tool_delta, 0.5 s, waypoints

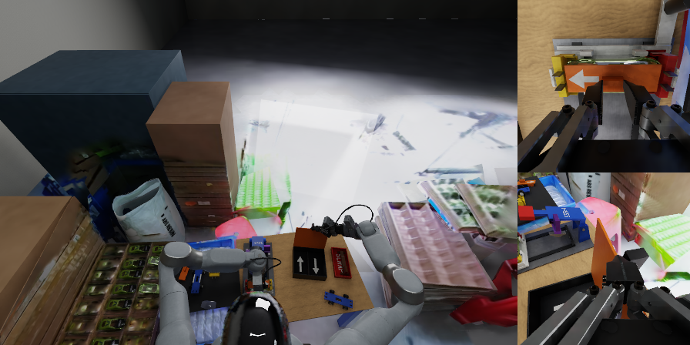R 293 1139 694, -76 53 37, 43 0 90, 0. L -6 1303 461, 3 100 1, -100 3 -2, 26. Camera 1436, 0 71 71, 100 0 0

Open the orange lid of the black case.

R500501499500500500500 L500500500500500500510
